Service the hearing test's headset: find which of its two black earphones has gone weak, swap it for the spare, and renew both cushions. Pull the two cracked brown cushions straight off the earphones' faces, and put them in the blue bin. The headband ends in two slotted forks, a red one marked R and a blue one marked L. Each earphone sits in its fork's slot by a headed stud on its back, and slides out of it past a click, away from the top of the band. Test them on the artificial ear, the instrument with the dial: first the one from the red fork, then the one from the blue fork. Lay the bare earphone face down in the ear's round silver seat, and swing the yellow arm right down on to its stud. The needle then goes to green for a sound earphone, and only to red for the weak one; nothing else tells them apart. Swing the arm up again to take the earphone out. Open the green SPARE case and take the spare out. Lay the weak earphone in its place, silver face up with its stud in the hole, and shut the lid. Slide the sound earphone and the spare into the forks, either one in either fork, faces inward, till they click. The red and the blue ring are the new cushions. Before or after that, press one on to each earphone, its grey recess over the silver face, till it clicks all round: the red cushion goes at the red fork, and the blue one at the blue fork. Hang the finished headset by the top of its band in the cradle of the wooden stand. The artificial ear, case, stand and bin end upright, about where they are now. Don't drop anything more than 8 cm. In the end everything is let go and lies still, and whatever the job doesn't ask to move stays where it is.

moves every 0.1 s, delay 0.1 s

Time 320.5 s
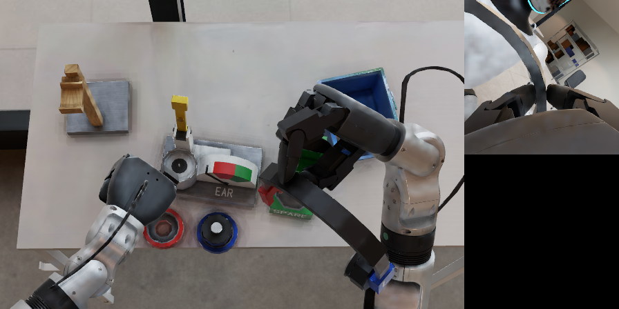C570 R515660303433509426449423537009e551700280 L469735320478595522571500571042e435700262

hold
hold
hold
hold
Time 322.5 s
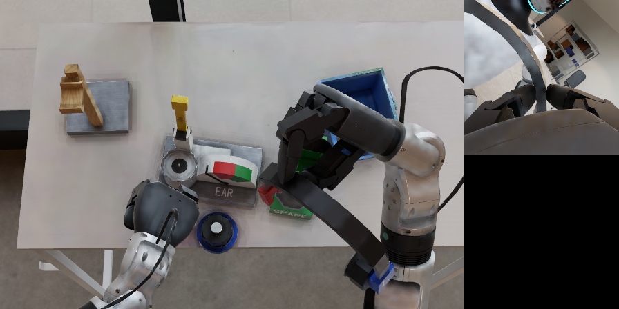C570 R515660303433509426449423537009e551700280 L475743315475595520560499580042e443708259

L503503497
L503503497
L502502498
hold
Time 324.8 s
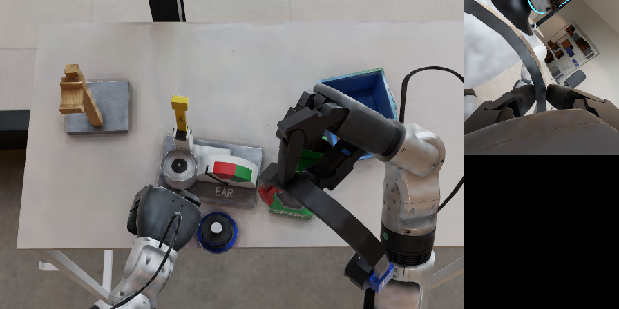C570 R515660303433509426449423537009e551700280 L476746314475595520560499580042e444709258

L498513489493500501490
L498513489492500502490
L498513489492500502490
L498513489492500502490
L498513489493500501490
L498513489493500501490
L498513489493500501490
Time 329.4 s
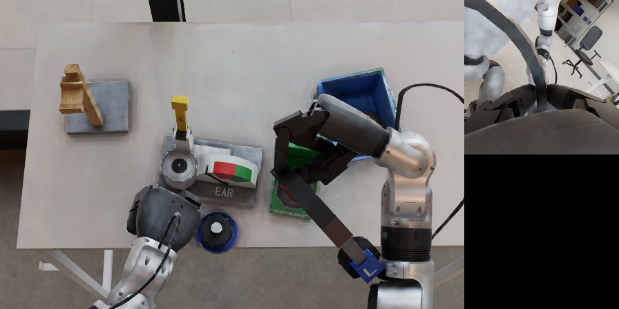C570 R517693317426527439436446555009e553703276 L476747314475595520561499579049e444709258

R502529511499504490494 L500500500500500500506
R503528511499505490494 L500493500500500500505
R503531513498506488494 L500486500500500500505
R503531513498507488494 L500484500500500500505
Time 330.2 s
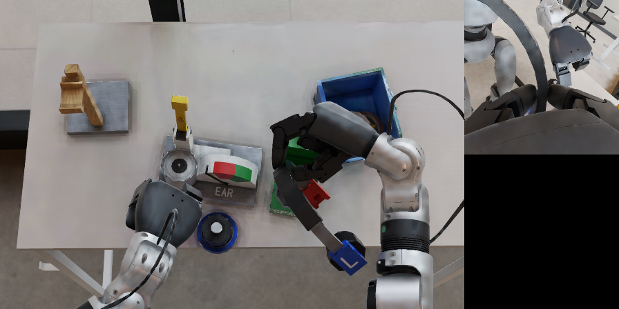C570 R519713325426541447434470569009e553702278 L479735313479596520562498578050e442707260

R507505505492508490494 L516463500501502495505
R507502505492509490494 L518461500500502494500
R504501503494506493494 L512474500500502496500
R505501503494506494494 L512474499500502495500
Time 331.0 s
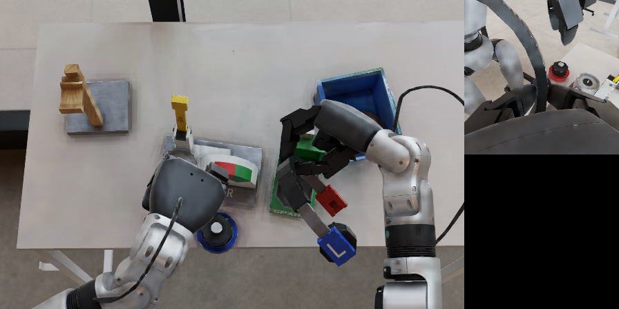C570 R523716327425546452444495582009e556702276 L489713313492597522565489575050e445703270

R507501503493507492494 L514470500500502495500
R508500504492508491494 L518462500500502493500
R506501503494506493494 L511475500499501495500
R506500503494506493494 L511475500499501495500
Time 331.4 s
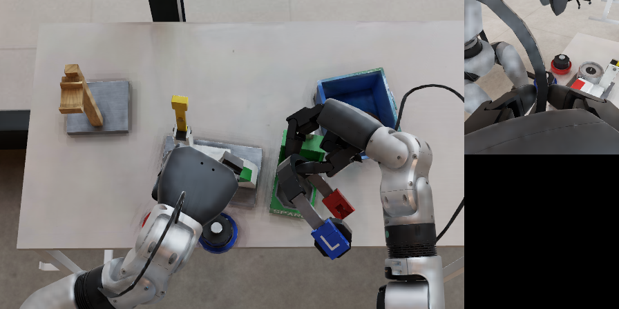C570 R525717328425547453451508587009e556701277 L494702313499598522566484573050e450699276

R507500504493507492494 L513471500500501495500
R508501504492508490494 L517463500500502494500
R506500503495506493494 L511476500499501496500
R508501504493507492494 L511477501499502494505
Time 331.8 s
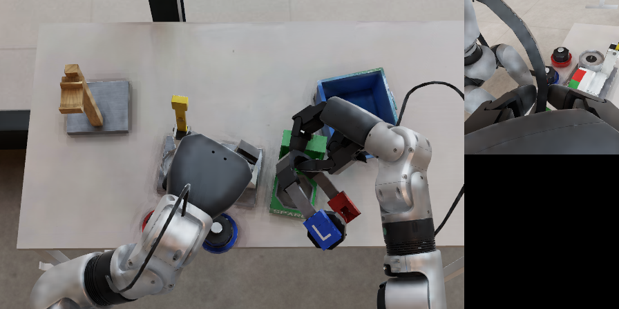C570 R526718328426550454458519589009e556699278 L499692313505597523568480571050e454696281

R510501505491509490494 L515474501499503492500
R509501504492508490494 L514475501499503493500
R511503504490510489494 L514483501499505491505
R512503505488512488494 L515488501499507488505
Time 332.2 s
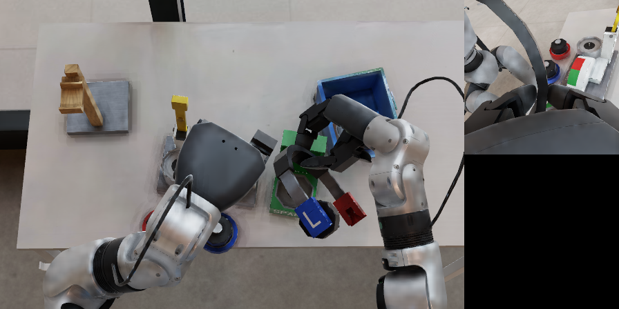C570 R528719329427552455468532589009e555697280 L504684313514596522569474568050e457693284

R514504506486514486494 L517493501501511485506
R515506505486514485494 L516501501501513484506
R515506505486514485494 L516506501501514483506
R513506505486513485494 L516505500501514484506
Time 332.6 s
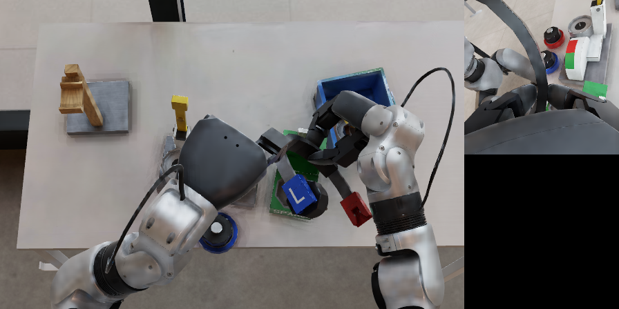C570 R532720331430557458489550586009e553692284 L510684313537591520571459557051e458697282

R510504503490509490494 L511503500501510489505
R509504501492508492494 L510502500501509491506
R508502501494506493494 L510503500501508491506
R507500503494506492494 L510504500500508490506
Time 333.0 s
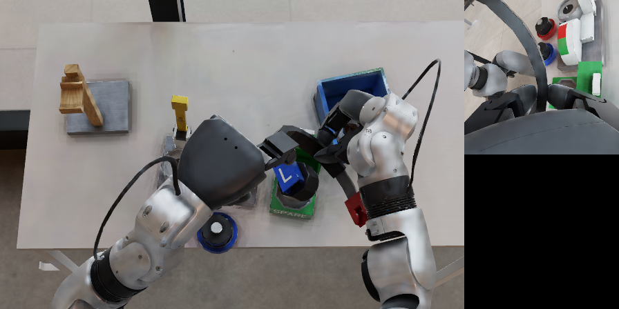C570 R534721332431559458504561579009e550688287 L513686313551584516570448548053e458701278

R506500503495505493494 L509503500500507492505
R505501501497503496494 L508502500500507493505
R504500501499501497494 L509503500500508492505
R503498501 L509503499500508491505
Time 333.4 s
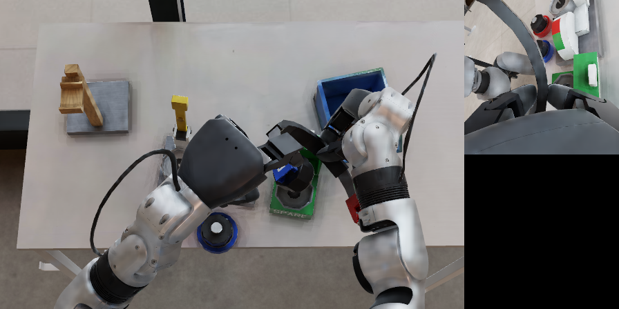C570 R535722332432560458508564577009e548686289 L515687313559580513569442543053e458703276

R503498501 L507502499500506494505
R502497502 L504500499500503497505
R502498502 L502500500500501499505
R501498501 L502500500500501499505
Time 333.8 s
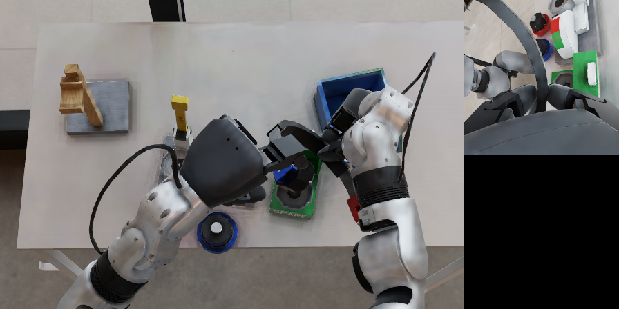C570 R535722333433561458509563577009e548686289 L516687313563577511568438540053e458704275

L502500500500501500505
L502500499499501500505
L501500499499501500505
L501499499499500500505
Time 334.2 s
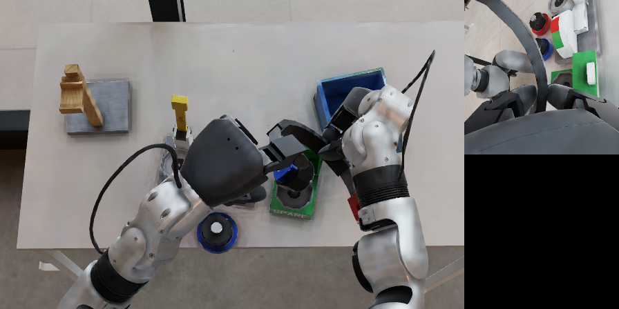C570 R535721333433561458509563577009e548686289 L517688313564577511568438540053e458704275

L501499500500500500505
L501499500500500500505
L500500500501500500505
hold
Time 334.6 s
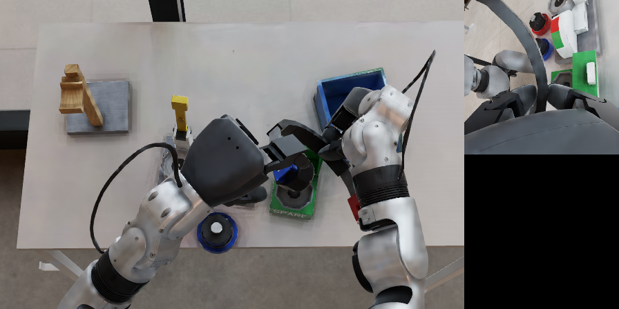C570 R535721333433561458509563577009e548686289 L517687313564576510568438540054e458704276

hold
hold
hold
L500502506495498501500
L499505512491497503500
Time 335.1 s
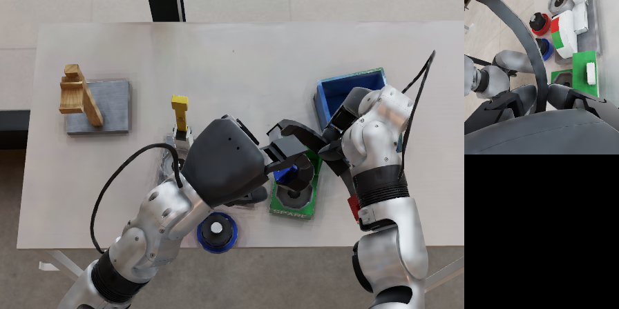C570 R535721333433561458509563577009e548686289 L517687313564577510568438540054e458704276

L500508514489496503500
L502510511490496502500
L503509508493497502500
L504507504496499502500
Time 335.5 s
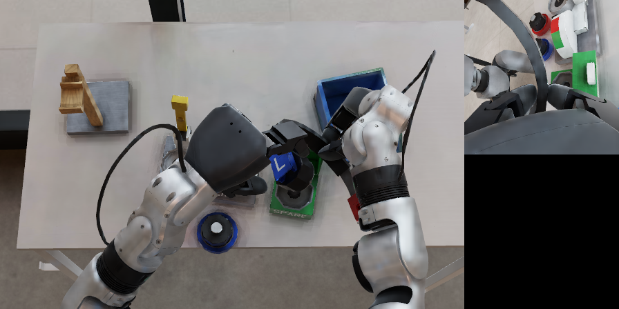C570 R535721333433561458509563577009e548686289 L517691317561579504567446550054e460703277

L504506502
L505506501
L505506501
L505507501
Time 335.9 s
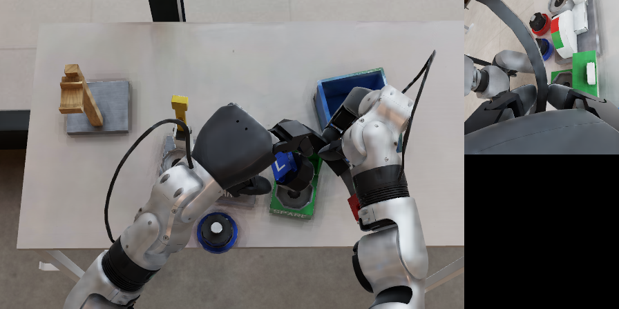C570 R535721333433561458509563577009e548686289 L519693318560580502568447551054e461703277

L503505500
L502503500
hold
L500501501500500499469
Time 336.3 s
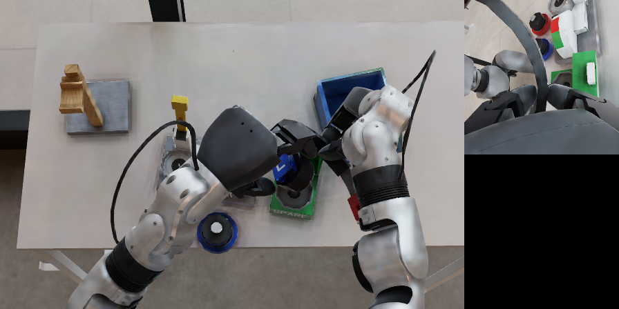C570 R535721333433561458509563577009e548686289 L520694318560580503568447551051e461703277

L500501501500500500469
L500500501500500500477
L499500500500500500484
L499500500500500500484
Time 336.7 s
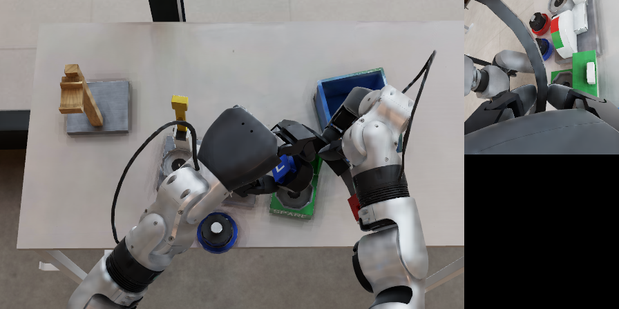C570 R536721333433561458509563577009e548686289 L520694318560580503568447550043e461703277

L500500500500500500484
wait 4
L500498497
L501497494
L502495490
L503493487
L503494489
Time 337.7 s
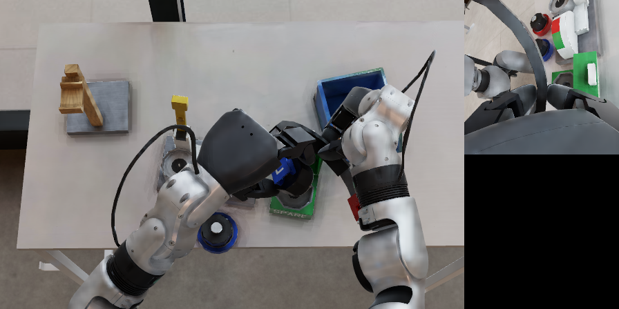C570 R535721333433561458509563577009e548685289 L520693315560580502568447551043e461704277

L502494490
L502495491
L502494491
L502495493
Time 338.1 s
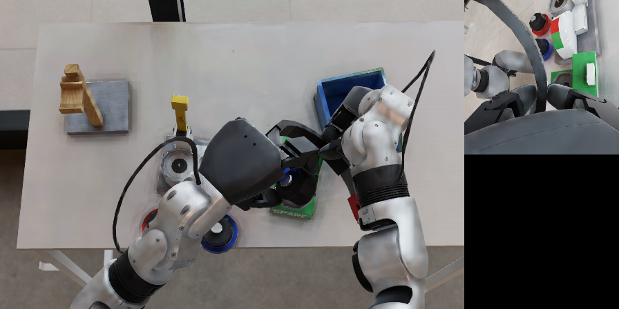C570 R535721333433561458509563577009e548685289 L521692312560580502568447551043e462704276

L502496493
L502496492
L502496492
L502497494
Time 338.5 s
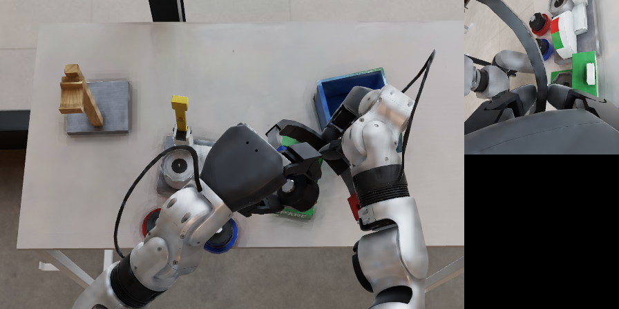C570 R535721333433561458509563577009e548686289 L521690310560580502568447551043e462705276

L502499497
L501500498
hold
hold
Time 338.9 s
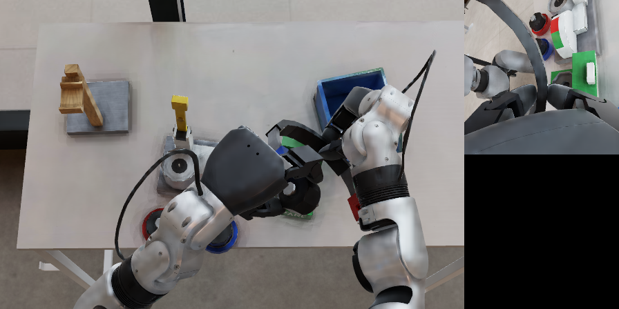C570 R536721333433561458509563577009e548686289 L521690310560580502568447551043e463705276

hold
hold
hold
hold
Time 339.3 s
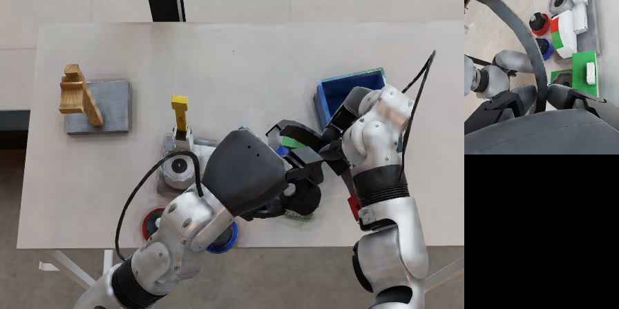C570 R535721333433561458509563577009e548686289 L521690309560580503568447550043e463705276

L502497494
L503494488
L497486485
L490479485
L480473493
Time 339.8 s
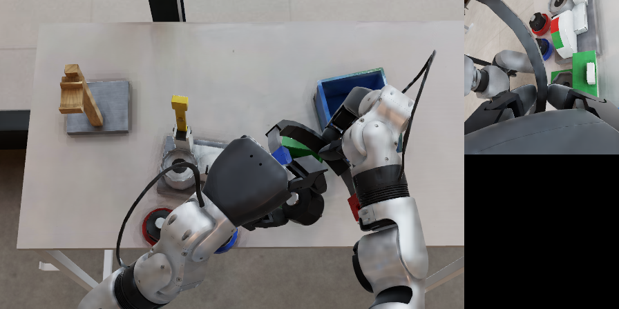C570 R535721333433561458509563577009e548686289 L521686304560580502569447550043e463704276

L472470501501498501490
L466484508500498503490
L463498512500498505490
L466506512500499506490
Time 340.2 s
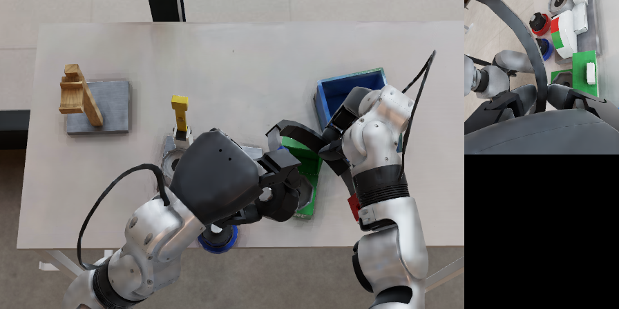C570 R535721333433561458509563577009e548686289 L510680306558582505569449551043e458701278

L469512514500499508490
L471518516500498509490
L474520517500498509490
L480523518501498510490
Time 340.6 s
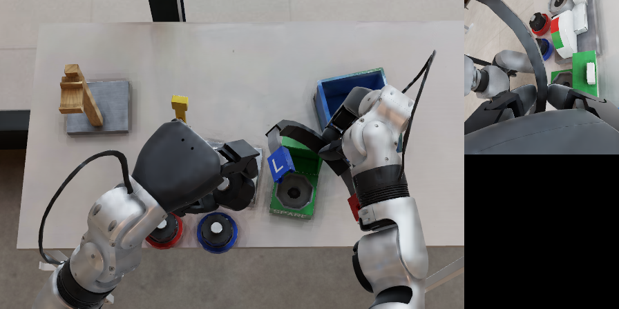C570 R535721333433561458509563577009e548686289 L499686311548587506573456553043e450701275

L484528519501497511490
L486531520501496512490
L487533520501496513490
L487534521502496514490
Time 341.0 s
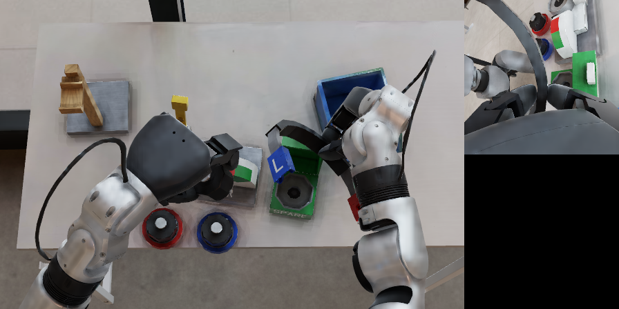C570 R535721333433561458509563577009e548686289 L495696317535593509576466555043e446701273

L487535521501495514490
L486535521502495514490
L486535521502495514490
L485534521502495514490
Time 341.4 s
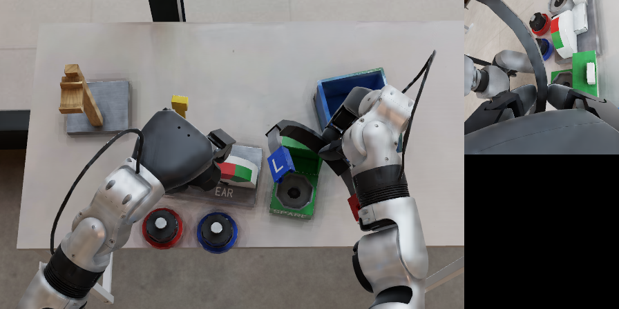C570 R535721333433561458509563577009e548686289 L491708323519597512578478558043e446701273

L485534522501495514490
L486531522502496513490
L488527519502496512490
L490521515502497509490
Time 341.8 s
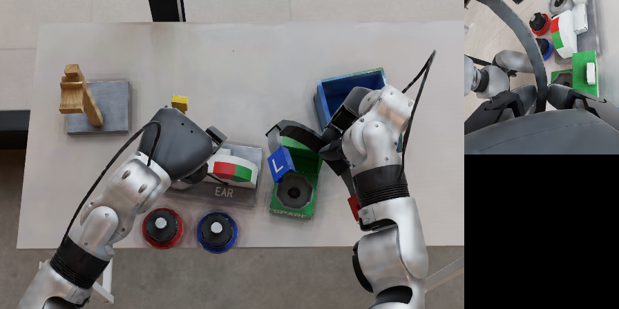C570 R535721333433561458509563577009e548686289 L487721329502599513578490561043e447700274

L492515513502497507490
L493512511502498506490
L494509510502498505490
L494506509501498504490
